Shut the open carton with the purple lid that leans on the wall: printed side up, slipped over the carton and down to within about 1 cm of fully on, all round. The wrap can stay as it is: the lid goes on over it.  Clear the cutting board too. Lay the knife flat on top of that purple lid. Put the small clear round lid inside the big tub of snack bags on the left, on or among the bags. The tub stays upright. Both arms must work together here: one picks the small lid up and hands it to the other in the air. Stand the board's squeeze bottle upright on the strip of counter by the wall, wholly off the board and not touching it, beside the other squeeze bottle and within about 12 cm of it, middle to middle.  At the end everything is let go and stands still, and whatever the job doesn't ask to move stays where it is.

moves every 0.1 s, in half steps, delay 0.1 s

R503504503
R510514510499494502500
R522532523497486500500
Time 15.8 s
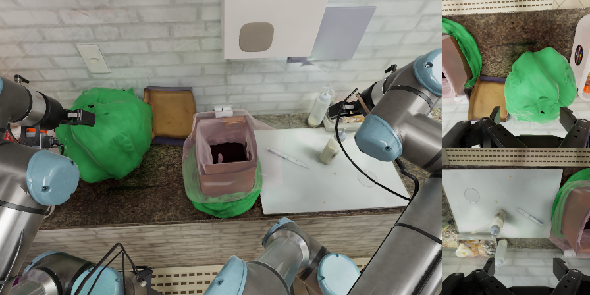C556 R588642373499588548400501495087 L403639366498587550400499498087

R537554537496478502500
R552576550496468505500
R565598560498460506500
R575616563499454507500
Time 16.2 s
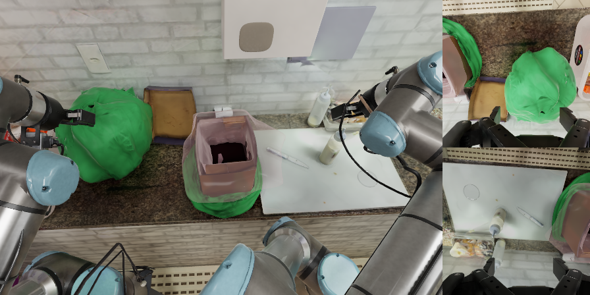C556 R592647377494589546401500487087 L403639366498587550400499498087

R584632565501450508500
R588646563505448509500
R589654559510446510500
R587658552514446511500
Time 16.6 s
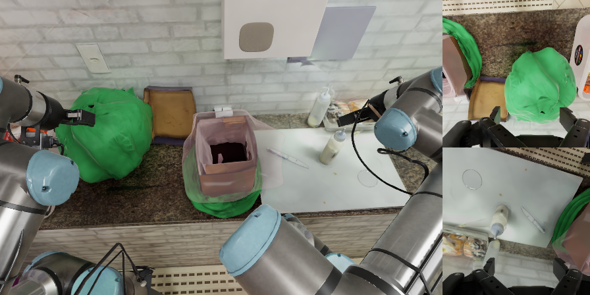C556 R601662385482588544406497467087 L403639366498587550400499498087

R583656544518448512500
R578652534521452512500
R570642525522456510500
R560630518524462509500
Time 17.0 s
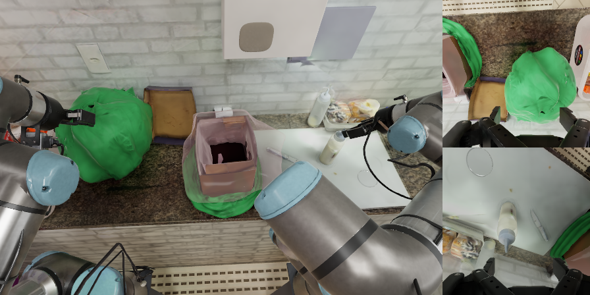C556 R611681391468584544415495447087 L403639366498587550400499498087

R550612512522468508500
R539590509521476506500
R529566505515482504500
R517542504510490503500
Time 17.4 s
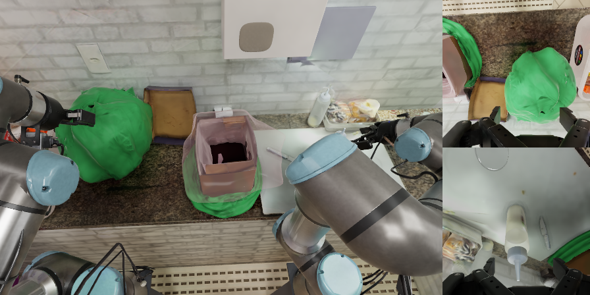C556 R618695392459579546424498435087 L403639366498587550400499498087

R512524502507494501500
R506514502
R503506500
R502504501
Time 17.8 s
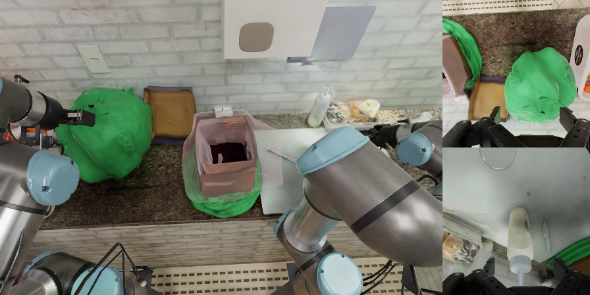C556 R619699393457577547426500433087 L403639366498587550400499498087

hold
hold
hold
hold
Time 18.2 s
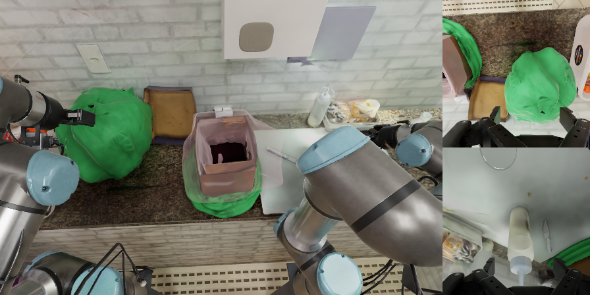C556 R619699393457576548426500433087 L403639366498587550400499498087

hold
R496508505
R491518511
R485526516
R481532521
R478536524
R477536525
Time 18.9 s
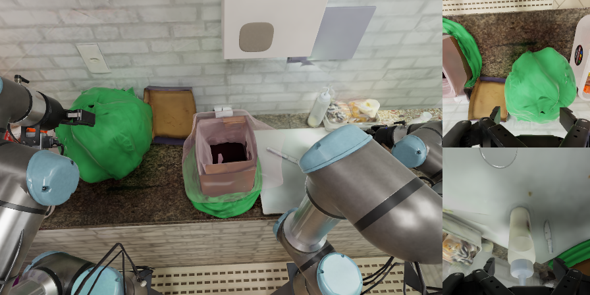C556 R618702394457576548426500433087 L403639366498587550400499498087

R481530521
R481530521
R481532521
R480534522
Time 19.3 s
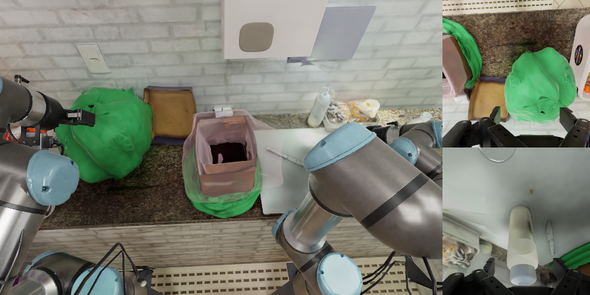C556 R616706397457576548426500433087 L403639366498587550400499498087

R478536524
R478534524
R480532522
R481530521
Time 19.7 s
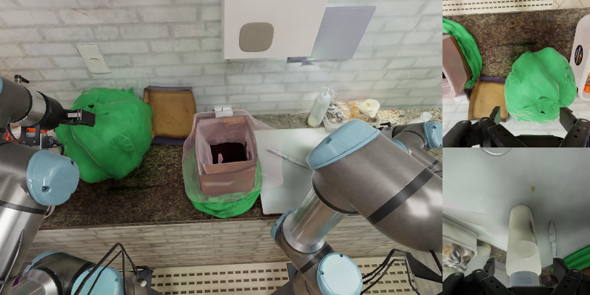C556 R614710400457577548426500433087 L403639366498587550400499498087

R485524516
R488516511
R492510507
R496504505499500502460
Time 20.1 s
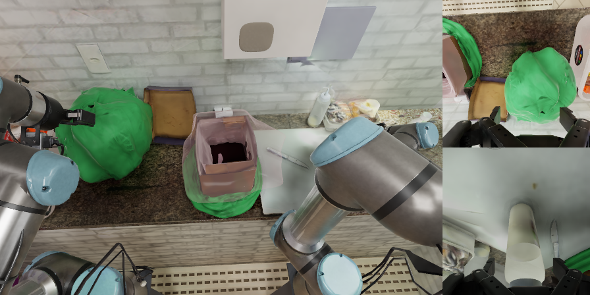C556 R612713402457577548426500433087 L403639366498587550400499498087

R499502502499500502460
R499500502499500502460
hold
R500498500500500500460
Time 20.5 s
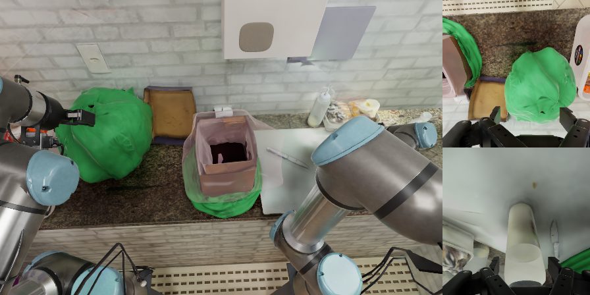C556 R612714402456576547426500433068 L403639366498587550400499498087

R500498500500500500460
R501500498500500500460
R501500498500500500460
R501500498501500498460
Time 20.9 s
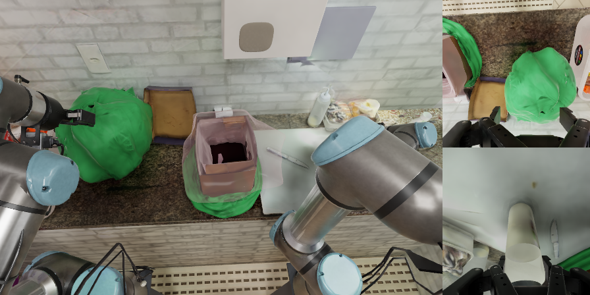C556 R612713402456576547426499433056 L403639366498587550400499498087

hold
hold
hold
hold
R500464500
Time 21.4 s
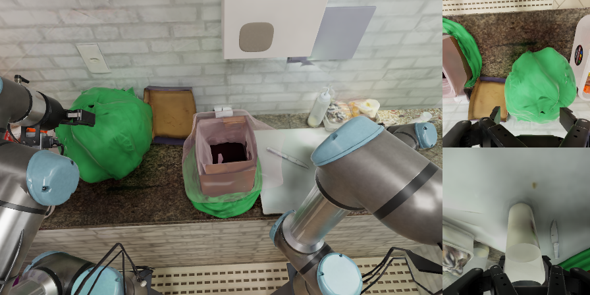C556 R612713402456576548426500433056 L403639366498587550400499498087

R500430500
R499432502
R499444502
R499464502
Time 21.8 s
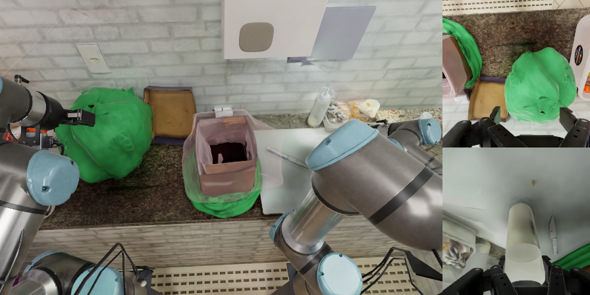C556 R612708402457577548426500433056 L403639366498587550400499498087

R499480502
R499490502
R499494502
hold
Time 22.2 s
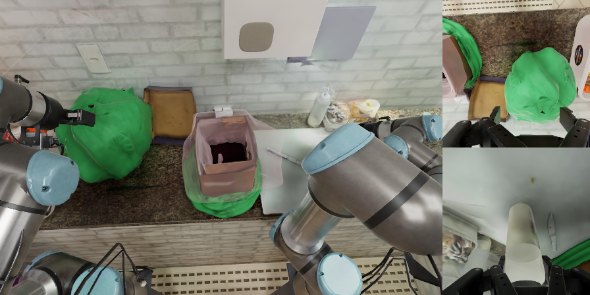C556 R612705402457577548426500433056 L403639366498587550400499498087

hold
hold
R500502503
R499506507496502499490
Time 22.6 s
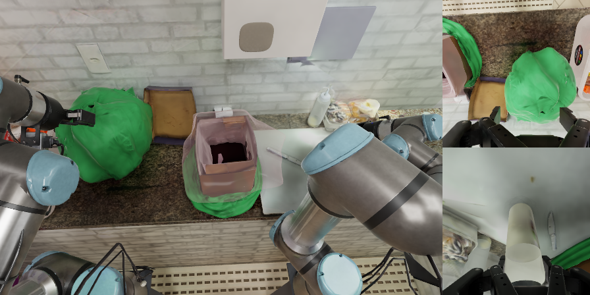C556 R612704402457577548426500433056 L403639366498587550400499498087

R499510517491506498490
R499518530488510496490
R499522543485516493490
R496526559483520492490
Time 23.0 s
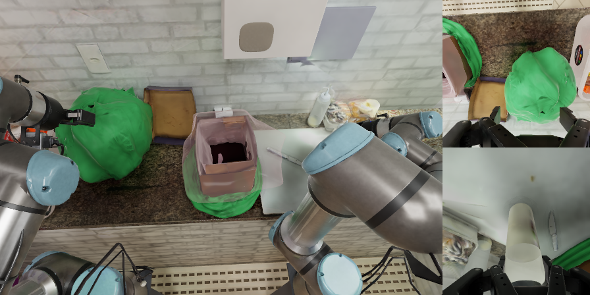C556 R611705404458578546425499434056 L403639366498587550400499498087

R495528573482526491490
R489528586482532488490
R484528600484536487490
R478526610487542487490
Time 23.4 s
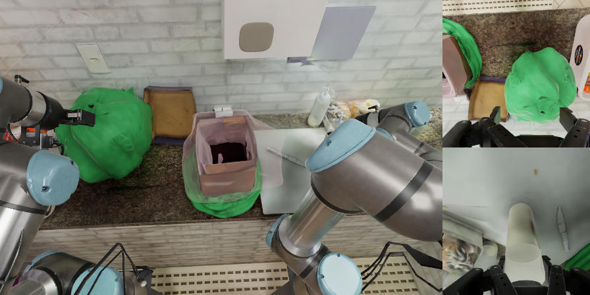C556 R611708412466583544418497442056 L403639366498587550400499498087

R470522623493546487490
R462516629497550487490
R451512633503552490490
R443506634508554493490
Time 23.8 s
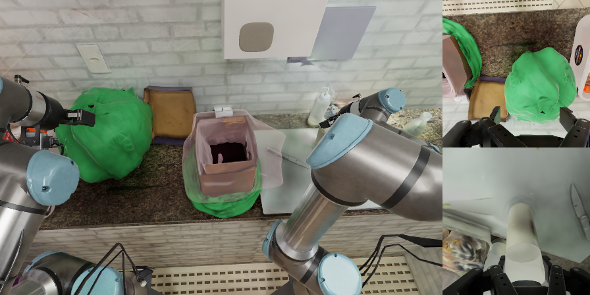C556 R607711426479587545409500458056 L403639366498587550400499498087

R434500632514554496490
R428496627517552498490
R423492618522550502490
R422488606522546505490
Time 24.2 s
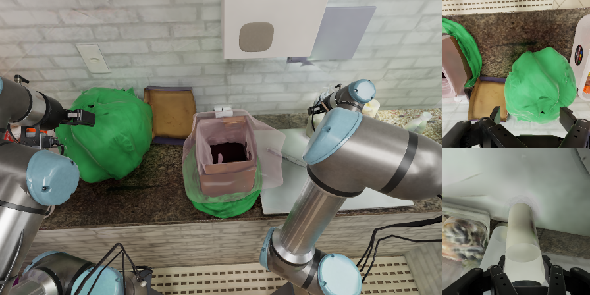C556 R600711442492585552402503479056 L403639366498587550400499498087

R425486593522542508490
R431486578521536509490
R441488563518528507490
R456492544513520506490
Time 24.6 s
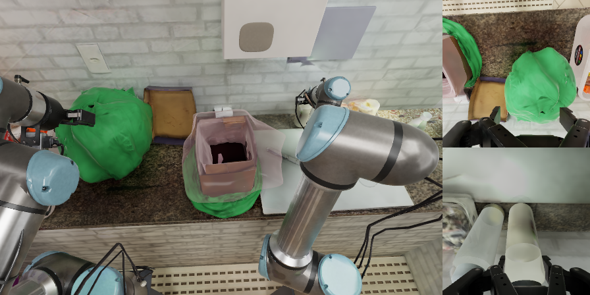C556 R591710453500580560400502497056 L403639366498587550400499498087

R472496529509514505490
R485498516506508502490
R494500508
R497502503
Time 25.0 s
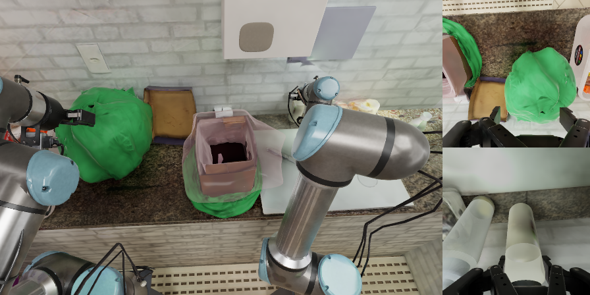C556 R586709458502577564400500504056 L403639366498587550400499498087

hold
hold
hold
hold
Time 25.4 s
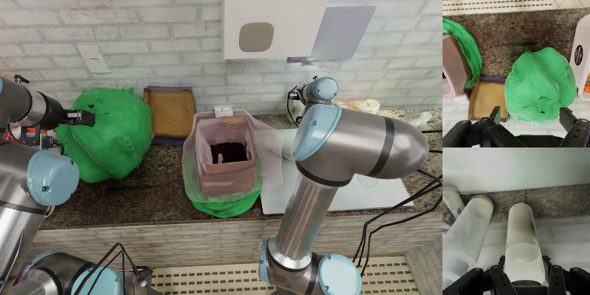C556 R586709458503576564400500505056 L403639366498587550400499498087

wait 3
R500512500
R502522501
R502534501
R502542501
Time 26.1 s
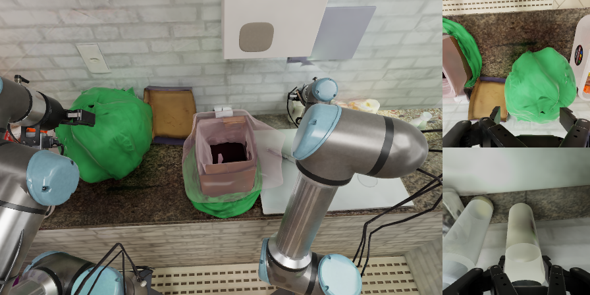C556 R586710458503577564400500505056 L403639366498587550400499498087

R502534501500500500516
R502524501500500500516
R500512500500500500516
R500506500500500500516
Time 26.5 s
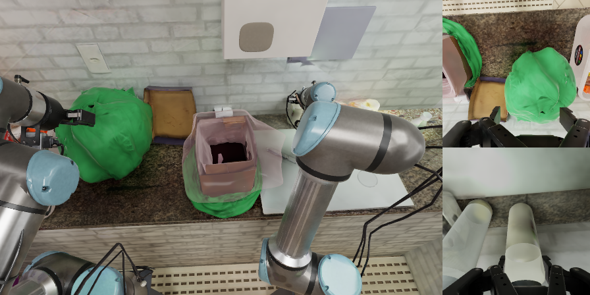C556 R586714458503577564400500504056 L403639366498587550400499498087

R500502500500500500516
hold
hold
hold
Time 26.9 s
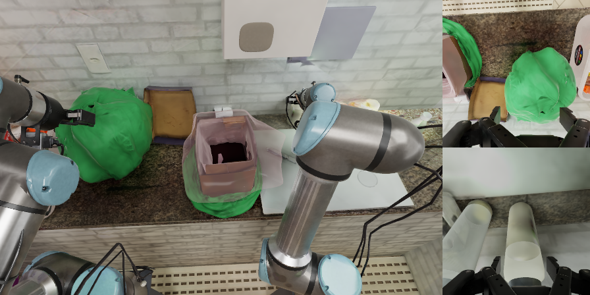C556 R586715458503577564400500504072 L403639366498587550400499498087

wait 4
R500472477
R498446455
R497418433
R497402421
R496396409491506508515
R496394404482512516515
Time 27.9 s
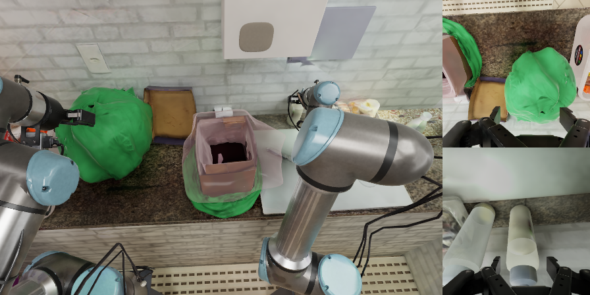C556 R586707451503577564400500505072 L403639366498587550400499498087

R495394401473516524515
R493394397466520529515
R493392397464522532505
R493392397462522534500
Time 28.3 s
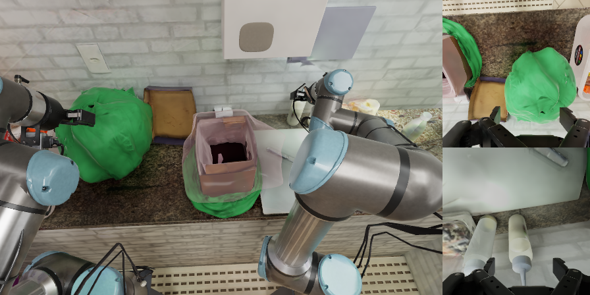C556 R585695440499583555401492511087 L403639366498587550400499498087

R493392394461524533500
R493392394461524533500
R493392394461524533500
R492392396461524533500
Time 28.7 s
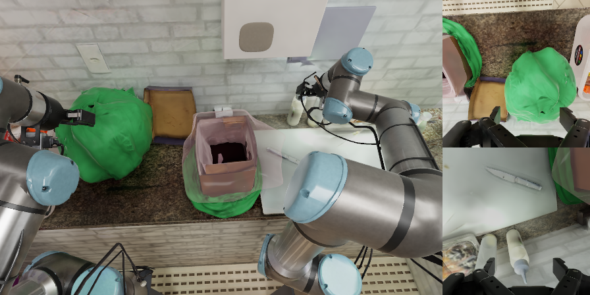C556 R585683427492591541404481522087 L403639366498587550400499498087

R494416421471518526500
R496440445481512518500
R497464469490508510500
R498480483495504506500
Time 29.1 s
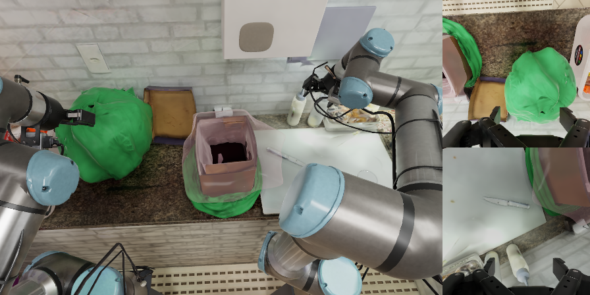C556 R584672417484594530409474533087 L403639366498587550400499498087

R501488493
R500492497
R500494500
hold
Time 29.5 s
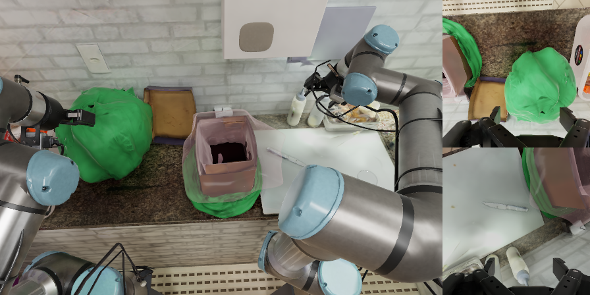C556 R584671416482594528410473534087 L403639366498587550400499498087

hold
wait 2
R498504499
R489508494496500505500
R479516485490502510500
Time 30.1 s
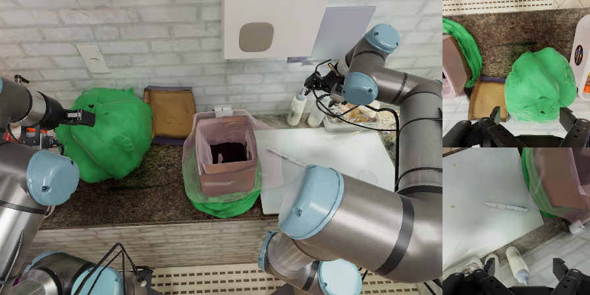C556 R584670416482594529410473535087 L403639366498587550400499498087

R462522474482502519500
R445528463473504530500
R428530452466508539500
R414530441458510546500
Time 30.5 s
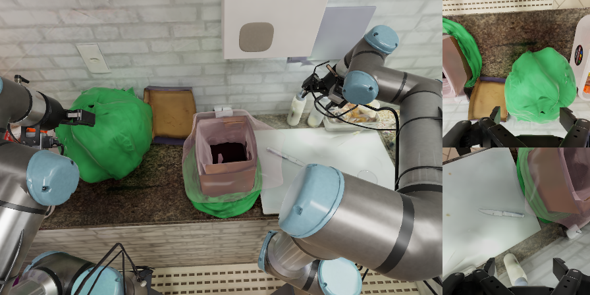C556 R580672413476594523413469537087 L403639366498587550400499498087

R402524431452514553500
R392514423445518558500
R383502418438522563500
R377484416433524567500
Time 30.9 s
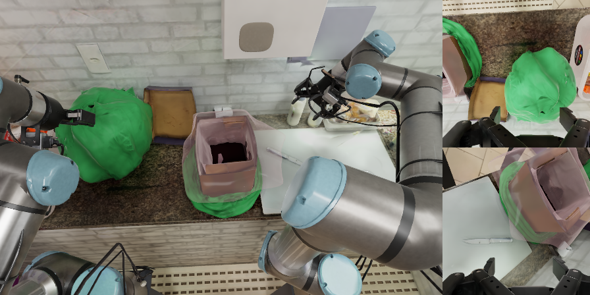C556 R569675405458590508422459548087 L403639366498587550400499498087

R376468418427528567500
R377448423423532569500
R382432430419536568500
R387416442416538569500
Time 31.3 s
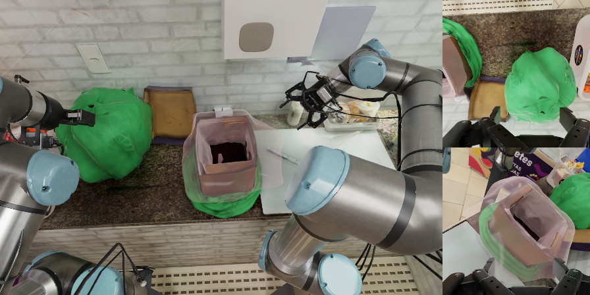C556 R554672395434574489441457568087 L403639366498587550400499498087

R396402454414540565500
R406394467413542563500
R417388482412542558500
R430388497413540553500
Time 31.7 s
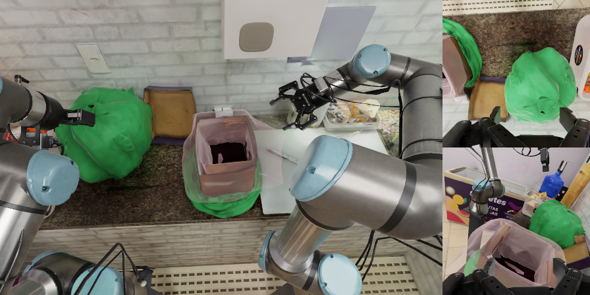C556 R541661389414548480464471589087 L403639366498587550400499498087

R443390510416540550500
R452396521419538545500
R465404528423534541500
R472416531430532536500
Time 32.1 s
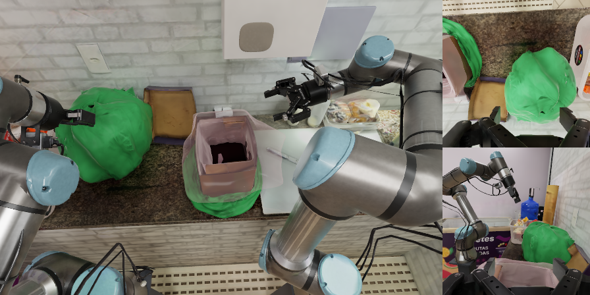C556 R533648389404521484483499599087 L403639366498587550400499498087

R481428533438528529500
R486442533446524523500
R492456529456518519500
R495468522469512513500
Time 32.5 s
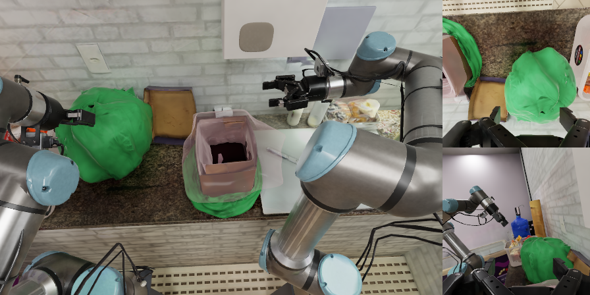C556 R530639393400505492493524597087 L403639366498587550400499498087

R497480516480508509500
R500490510488504506500
R501496506493502502500
hold
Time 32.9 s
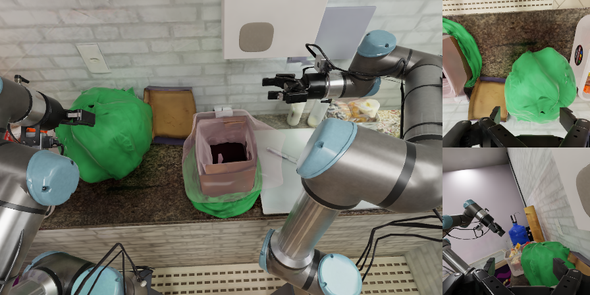C556 R530635395400500496496533594087 L403639366498587550400499498087

hold
L501500506
L506502521503494497500
L515506545506488492500
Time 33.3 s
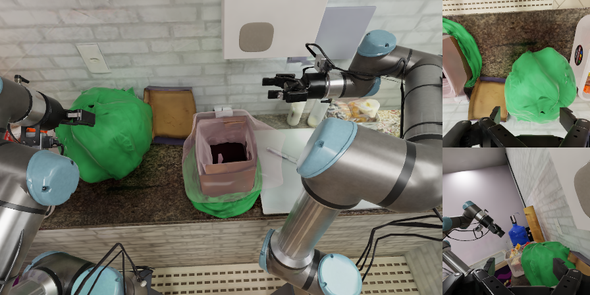C556 R530635395400500496496534594087 L403639366498587550400499498087

L525510574510480488500
L537516604514472483500
L548524631519464477500
L559532653521456471500
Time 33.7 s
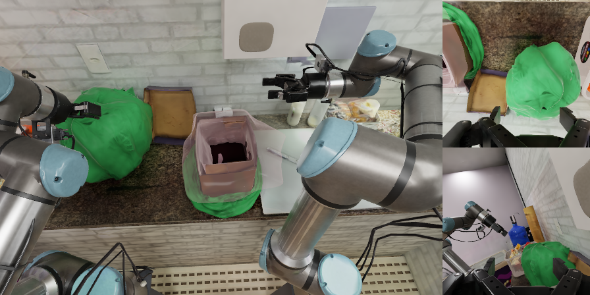C556 R530635395400500496496535594087 L406640373498585553400504491087

L571540670525450463500
L580550681527446457500
L589560685529442451500
L596570686530440447500
